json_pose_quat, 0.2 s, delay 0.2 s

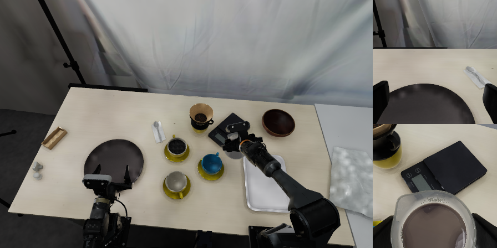R 363 -175 180, 63 12 -77, 28 -96 8, 75. L 185 312 195, 99 9 -14, 9 -99 -6, 100. Camera -137 15 1023, 56 3 -83, 8 -100 2
{"right": {"position": [0.363, -0.175, 0.180], "rotation": [0.010, -0.930, -0.146, -0.338], "gripper": 0.075}, "left": {"position": [0.185, 0.312, 0.195], "rotation": [0.052, -0.755, -0.011, -0.653], "gripper": 0.100}}

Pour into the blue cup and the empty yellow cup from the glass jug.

{"right": {"position": [0.279, -0.155, 0.174], "rotation": [0.019, -0.913, -0.218, -0.344], "gripper": 0.065}}
